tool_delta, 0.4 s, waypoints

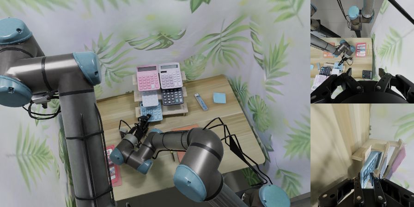R -39 1148 591, 48 30 83, -4 -93 36, 32. L -321 663 400, 0 100 0, -97 0 -24, 87. Camera 1201, 0 86 51, 100 0 0

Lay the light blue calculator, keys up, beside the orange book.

R493531493500500500468 L500500500500500500501
